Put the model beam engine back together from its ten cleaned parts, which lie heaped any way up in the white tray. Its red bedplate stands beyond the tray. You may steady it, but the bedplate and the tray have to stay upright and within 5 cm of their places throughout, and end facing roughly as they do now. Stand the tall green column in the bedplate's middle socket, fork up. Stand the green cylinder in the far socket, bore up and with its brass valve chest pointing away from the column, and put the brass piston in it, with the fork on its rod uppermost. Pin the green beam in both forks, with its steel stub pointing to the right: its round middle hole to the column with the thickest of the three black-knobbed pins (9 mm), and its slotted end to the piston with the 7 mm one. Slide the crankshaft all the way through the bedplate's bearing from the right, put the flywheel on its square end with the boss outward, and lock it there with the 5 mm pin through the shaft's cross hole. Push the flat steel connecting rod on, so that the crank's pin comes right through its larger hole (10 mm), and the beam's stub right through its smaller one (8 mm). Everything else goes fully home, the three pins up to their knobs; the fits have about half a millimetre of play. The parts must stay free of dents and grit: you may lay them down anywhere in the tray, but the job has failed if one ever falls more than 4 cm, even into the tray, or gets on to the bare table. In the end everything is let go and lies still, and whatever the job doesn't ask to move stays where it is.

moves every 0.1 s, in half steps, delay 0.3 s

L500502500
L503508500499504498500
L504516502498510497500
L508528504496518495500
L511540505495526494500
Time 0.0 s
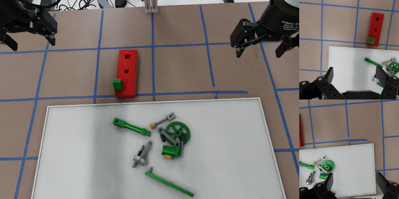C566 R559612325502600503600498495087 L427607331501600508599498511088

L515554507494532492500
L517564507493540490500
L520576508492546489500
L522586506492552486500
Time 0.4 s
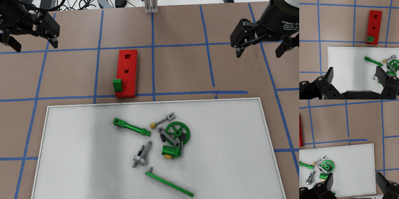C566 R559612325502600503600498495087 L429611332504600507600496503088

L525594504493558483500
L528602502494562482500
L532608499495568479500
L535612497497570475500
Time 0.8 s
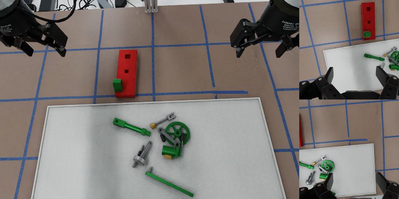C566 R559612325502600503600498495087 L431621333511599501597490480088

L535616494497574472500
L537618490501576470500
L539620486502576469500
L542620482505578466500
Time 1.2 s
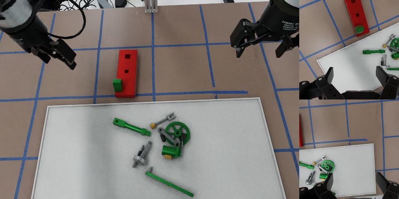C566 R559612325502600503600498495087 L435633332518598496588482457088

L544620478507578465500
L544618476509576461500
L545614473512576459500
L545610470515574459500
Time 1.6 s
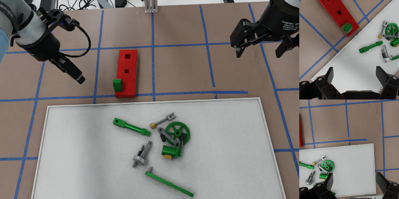C566 R559612325502600503600498495087 L440647331529595489567472431088

L545606467518572457500
L545602463521568458500
L545596463521566458500
L544590461524562458500
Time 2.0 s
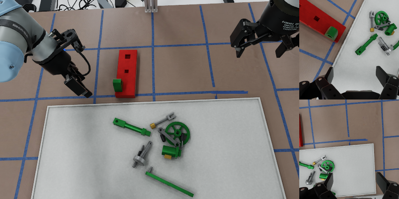C566 R559612325502600503600498495087 L446663327541589482532467411088

L541584461524558458500
L539576462525554460500
L537570463525550462500
L536564464526544464500
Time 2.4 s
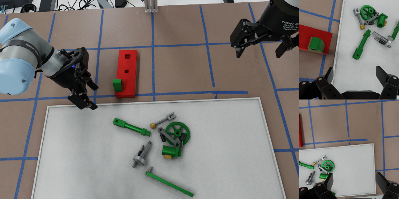C566 R559612325502600503600498495087 L451672323550584478505472404088

L533556464524540465500
L530550466524536468500
L528542470522530472500
L523536474520526476500
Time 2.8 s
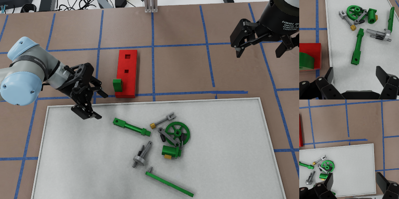C566 R559612325502600503600498495087 L455681318558578475482483403088

L519530479518522480500
L516524484513516483500
L511516487509512489500
L507510493507508493500
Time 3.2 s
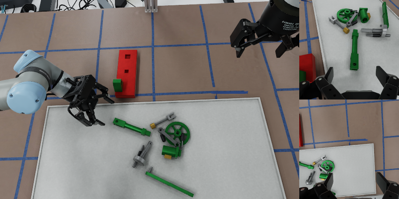C566 R559612325502600503600498495087 L459686314563573474468494405088

L504506495504504495500
hold
hold
hold
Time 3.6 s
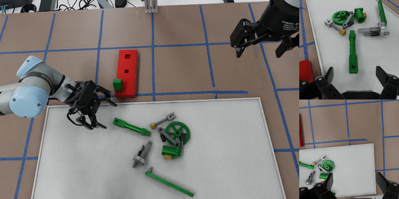C566 R559612325502600503600498495087 L460688313566571474463499407088

hold
hold
hold
hold
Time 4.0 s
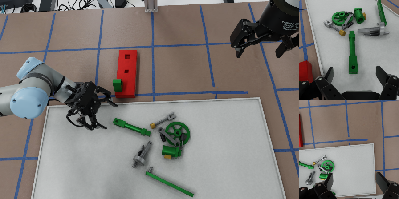C566 R559612325502600503600498495087 L460688313566570474463500407088

L504506499500500503460
L510512497500500503460
L514518495500500503460
L517520493
L517520493500502500464
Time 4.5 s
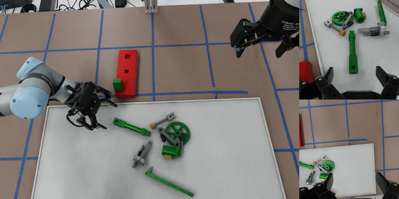C566 R559612325502600503600498495087 L460688313566571474463500407088

L515518494500502500479
L515516494500500500490
L515516494500500500490
L515514494
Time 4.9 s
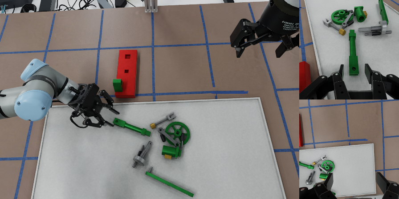C566 R559612325502600503600498495087 L462691312565571474463500407044

L514512495
L512512496
L511510495
L509510496
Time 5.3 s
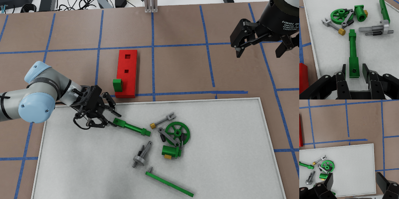C566 R559612325502600503600498495087 L464692312566571474463500407038

L509508496
L509508496
L508506497
L508506497
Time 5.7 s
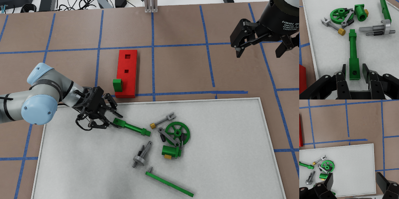C566 R559612325502600503600498495087 L465694311566571474463500407038

L508506497
L508506497
L508506497
L508506497
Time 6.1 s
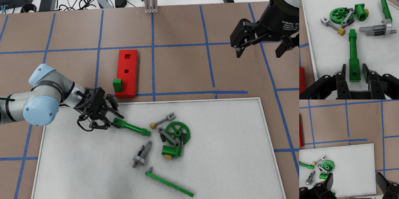C566 R559612325502600503600498495087 L466694311566571474463500407038

L508506497
L508506497
L506506498
L505504496
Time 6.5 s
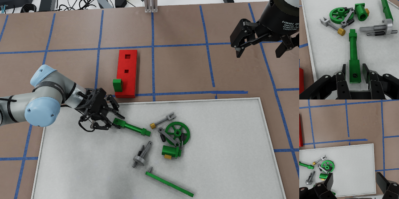C566 R559612325502600503600498495087 L466695311566571474463500407038

L503504498
L503502498
hold
hold
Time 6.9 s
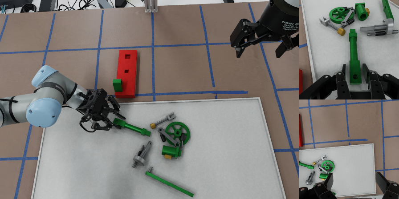C566 R559612325502600503600498495087 L467696310566571474463500407038

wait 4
L500500500500500500462
L500500500500500500462
L500500500500500500462
hold
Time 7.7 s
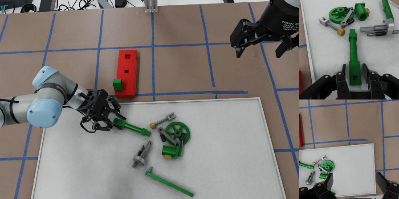C566 R559612325502600503600498495087 L467696310565571474463500407038

L500500500500500500475
L500500500500500500477
L500500500500500500477
L500500500500500500477
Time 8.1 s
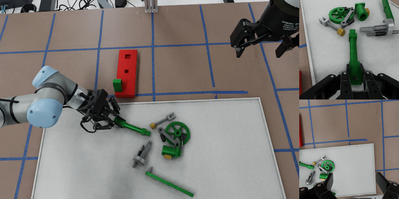C566 R559612325502600503600498495087 L467696310565571474463500407023

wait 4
L500490500
L500480500
L500454503503502500490
L499430506504504499490
L500398520513512498490
L499376530519518496490
L500354542528528495490
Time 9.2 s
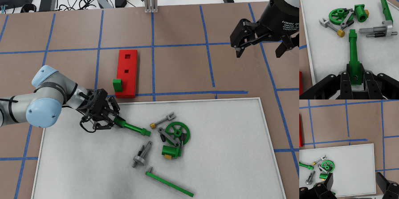C566 R559612325502600503600498495087 L467692310565571474463500407023

L501340549534534493490
L501330556539538492490
L502326558541542492490
L501364546533532494490
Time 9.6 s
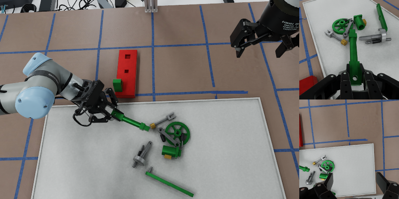C566 R559612325502600503600498495087 L467678314565572474455508411023

L501364546533534494490
L501360546534534493490
L500346552537538493490
L501334556541540492490
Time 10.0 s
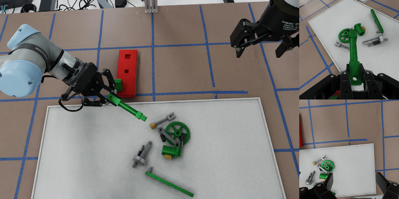C566 R559612325502600503600498495087 L467658321563574476441524423023

L502326558541542492490
L502366543533532494490
L503364545533532494490
L501402532524522495490
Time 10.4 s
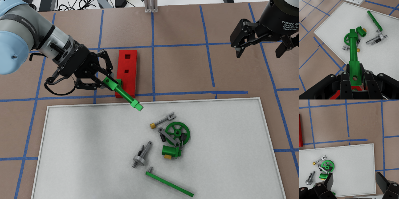C566 R559612325502600503600498495087 L467639328562576477431538438023

L501432522518516497490
L499458513510510497490
L499478506504504499490
L500488503
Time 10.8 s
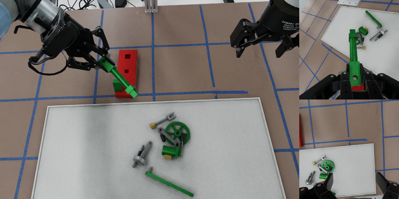C566 R559612325502600503600498495087 L468627332561576479426545450023

L501494502
L500496500
hold
hold
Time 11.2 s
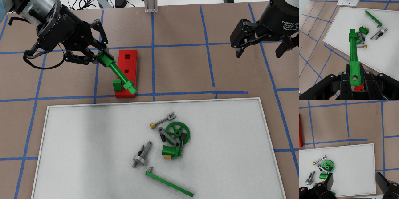C566 R559612325502600503600498495087 L468625332561577479426546451023

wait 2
L500502500502502499490
L501504504504504499490
L501508509510510497490
L502512516515516494490
L501518522521522492490
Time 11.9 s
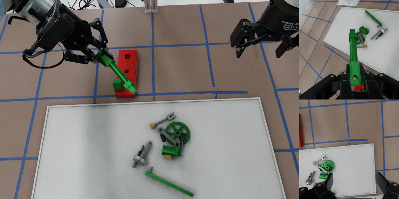C566 R559612325502600503600498495087 L468625333561577480425546452023

L503524528527528490490
L502528533533534488490
L502534540538540488490
L503538545544544486490
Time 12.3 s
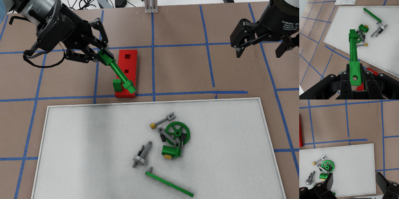C566 R559612325502600503600498495087 L468626335561577481423552463023

L501542549548548485490
L503544552553552484490
L501548553556556482490
L503550555559560482490
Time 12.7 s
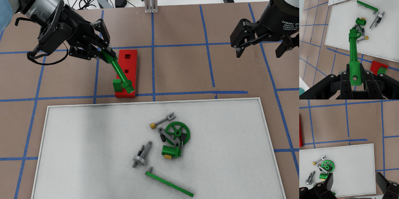C566 R559612325502600503600498495087 L468630340562576483422561487023

L501552556562562483490
L501554556564564483490
L501554556567564484490
L501556556570564484490
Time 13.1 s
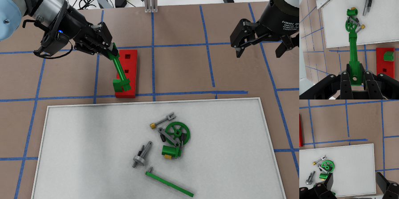C566 R559612325502600503600498495087 L469636346564575486428566521023

L501556556570564484490
L501558553568564485490
L502558550569564487490
L501556549568562488490
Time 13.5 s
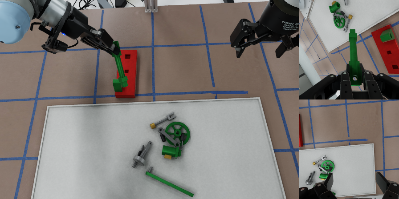C566 R559612325502600503600498495087 L469641352566575490440560553023

L501556546566560489490
L500554542563556489490
L499552540560554491490
L499548536556550492490
